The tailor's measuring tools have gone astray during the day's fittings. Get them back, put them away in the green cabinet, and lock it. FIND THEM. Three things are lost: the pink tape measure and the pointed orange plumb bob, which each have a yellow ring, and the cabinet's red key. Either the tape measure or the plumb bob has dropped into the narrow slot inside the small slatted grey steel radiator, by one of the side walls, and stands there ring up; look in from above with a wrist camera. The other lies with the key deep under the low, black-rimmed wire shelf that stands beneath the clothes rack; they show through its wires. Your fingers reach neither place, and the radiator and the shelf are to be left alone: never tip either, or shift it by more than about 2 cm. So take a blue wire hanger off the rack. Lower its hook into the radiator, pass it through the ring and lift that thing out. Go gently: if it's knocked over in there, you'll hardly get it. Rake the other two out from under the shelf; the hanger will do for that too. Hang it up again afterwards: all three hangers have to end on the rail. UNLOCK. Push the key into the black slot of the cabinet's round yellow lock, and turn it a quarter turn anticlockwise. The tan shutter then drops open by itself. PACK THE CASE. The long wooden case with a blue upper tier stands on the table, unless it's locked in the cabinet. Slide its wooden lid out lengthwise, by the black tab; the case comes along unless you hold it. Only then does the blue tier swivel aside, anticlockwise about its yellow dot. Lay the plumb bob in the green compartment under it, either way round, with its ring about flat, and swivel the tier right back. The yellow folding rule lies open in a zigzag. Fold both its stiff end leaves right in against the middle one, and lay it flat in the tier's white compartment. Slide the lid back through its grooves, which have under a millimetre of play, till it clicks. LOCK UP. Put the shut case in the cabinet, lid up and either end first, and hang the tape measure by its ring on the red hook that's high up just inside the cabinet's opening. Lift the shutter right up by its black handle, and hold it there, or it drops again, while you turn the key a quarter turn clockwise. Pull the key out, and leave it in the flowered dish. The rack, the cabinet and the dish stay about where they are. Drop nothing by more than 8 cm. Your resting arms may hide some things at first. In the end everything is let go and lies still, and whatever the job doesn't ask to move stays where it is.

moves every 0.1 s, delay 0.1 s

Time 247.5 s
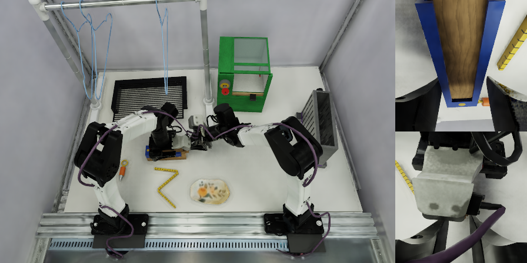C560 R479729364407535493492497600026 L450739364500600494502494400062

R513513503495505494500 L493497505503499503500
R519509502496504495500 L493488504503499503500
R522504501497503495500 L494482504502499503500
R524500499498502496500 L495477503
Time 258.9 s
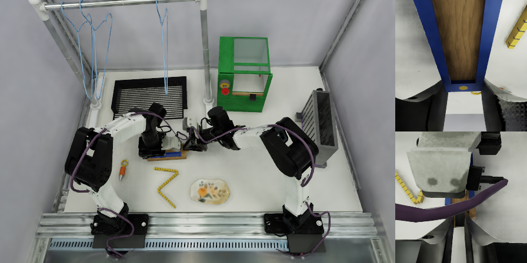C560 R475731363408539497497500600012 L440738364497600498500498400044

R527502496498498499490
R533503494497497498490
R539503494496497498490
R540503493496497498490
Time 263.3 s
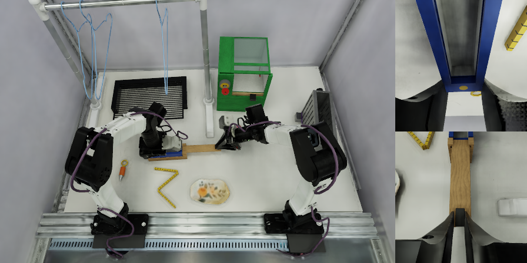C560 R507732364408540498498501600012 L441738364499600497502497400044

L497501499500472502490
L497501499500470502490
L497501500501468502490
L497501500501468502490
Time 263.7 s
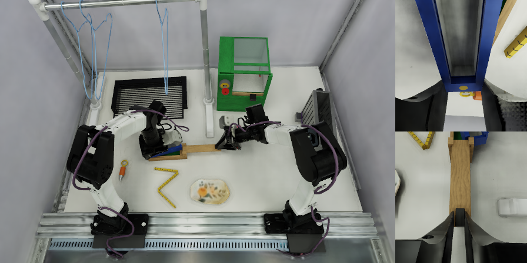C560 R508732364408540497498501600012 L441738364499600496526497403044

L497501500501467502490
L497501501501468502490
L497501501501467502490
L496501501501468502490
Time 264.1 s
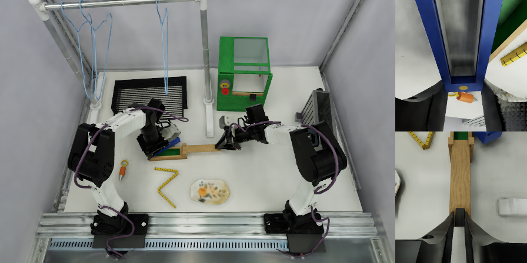C560 R508732364408540497498501600012 L440738364500600496553497415044

L497501502501467502490
L496501502501467502490
L496501502501467503490
L496501502502468503490
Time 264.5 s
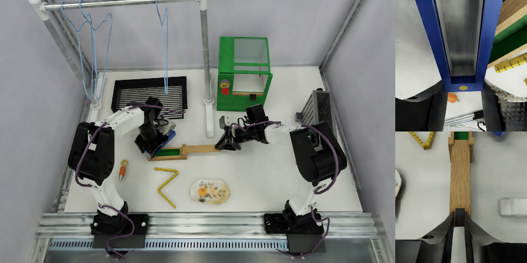C560 R508732363408539497497502600012 L440738364502600496575496434044

L496501503502468503490
L495501503502468503490
L495501503501467503490
L495501503501467503490
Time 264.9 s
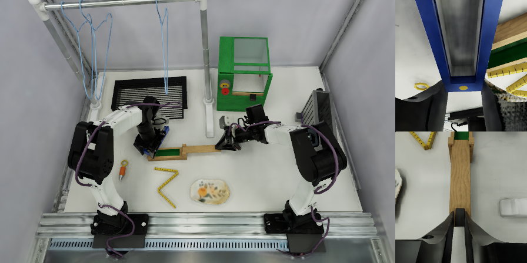C560 R508732363408539497497502600012 L440738364502600496589496455044

L495501504501467504490
L494501504502476504490
R500500502 L494501504502485504490
L493501504502492504490
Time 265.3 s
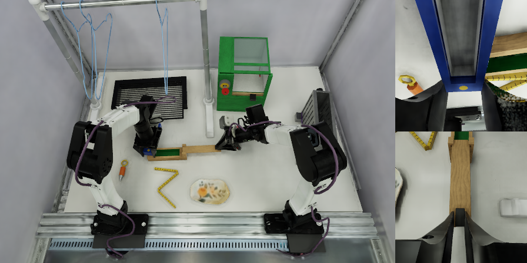C560 R507731363408539496497502600012 L440738363503600496598496482044

L493502504502495504490
L493502504502497504490
L493502504502498504490
R500499502 L493502504502499504490
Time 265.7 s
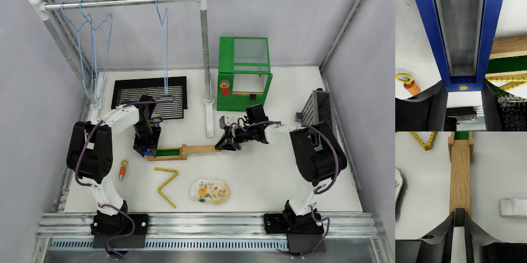C560 R507731363408539496497502600012 L440738363504600496599496488044

L493502504502499504490
L493502504502499504490
L493502504502499504490
L493502504502499504490
L493502504502499504490
L493502504502499504490
L493502504502499504490
L493502504502499504490
L493502504502499504490
L493502504502499504490
L493502504502499504490
L493502504502499504525
L493502504502499504525
L493502504502499504524
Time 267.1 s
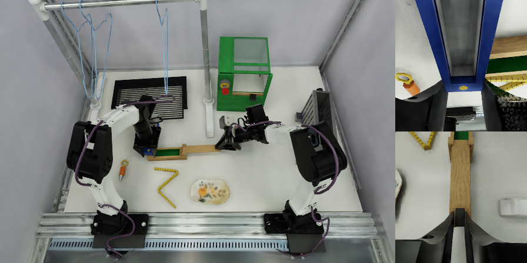C560 R508731363408539497497502600012 L440738363504600496599496489044

L496498504503500503500
L497497504503500502500
L497497503503500502500
L497497502503500502500
L497481502503500502500
L497466502502500502500
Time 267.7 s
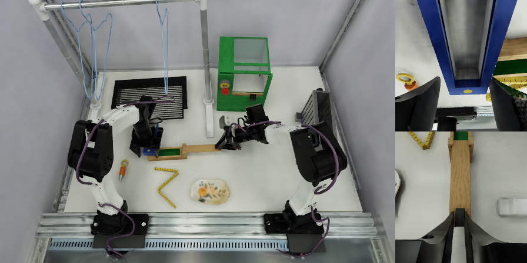C560 R508731364408539498498501600012 L438739363501600495599498490068

L494457499503500501500
L494451497503501497500
L482461488504501496500
L471474481503501496500
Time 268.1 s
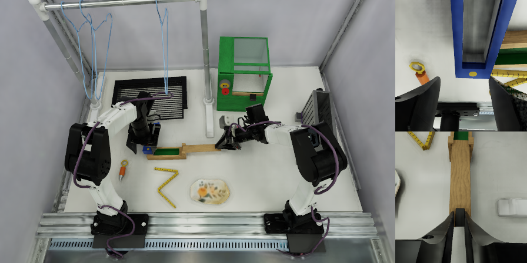C560 R508731364408539498498501600012 L436733364497600498599503490068

L470486479503501496500
L471497472501503495500
L477501475502505495500
L479502479504505494500
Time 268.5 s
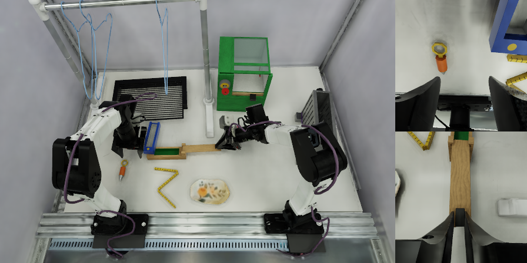C560 R508731364408539498498501600012 L423728357496600500600504494068

L490499490505505494500
L494499494506506494492
L497499496506506494492
L496501493505505494494
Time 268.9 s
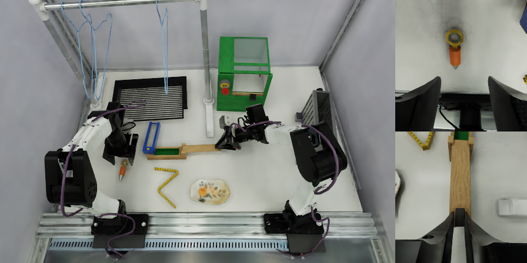C560 R508731364408539498498501600012 L417729352496600502600504493066

L497499494505504494500
L500499497505504494500
L502499498504504494500
L503499498504503494500
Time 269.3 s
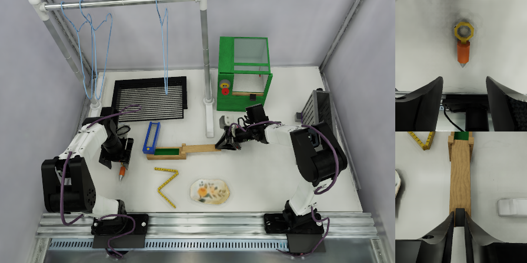C560 R508731364408539497498501600012 L413730348496600504600505492061

L502499498504503494500
L502499498504503494500
L504498500504503494500
L507497502504504493493
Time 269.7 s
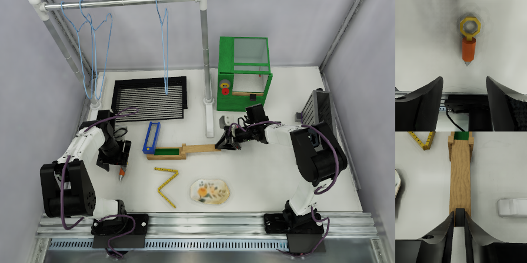C560 R508731364408539497498501600012 L410731346495600504600505492061

L509497504504504493493
L509497504503503493495
L510497504503503493500
L510497504503502493500
